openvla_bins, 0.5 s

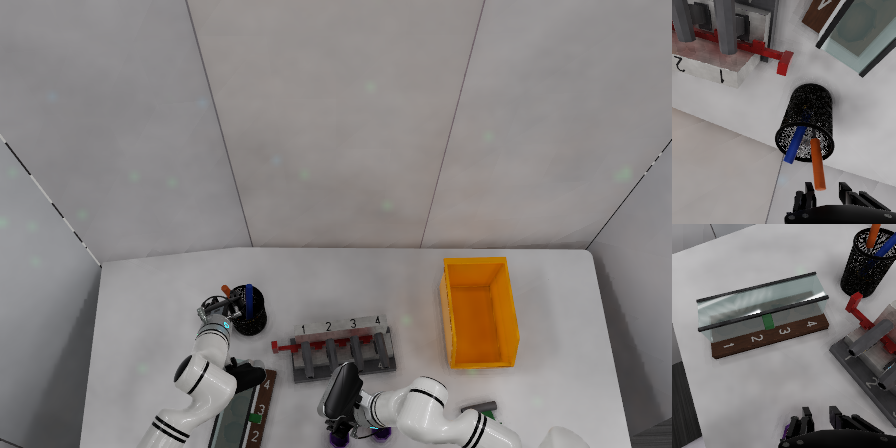R -2 376 1233, -41 31 86, 41 -77 48, 26. L -225 152 1273, -6 -26 96, -93 37 4, 27. Camera 1359, 0 -48 -88

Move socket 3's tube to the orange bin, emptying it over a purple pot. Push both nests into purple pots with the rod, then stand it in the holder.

130 95 137 125 169 189 113 128 128 128 128 128 128 112
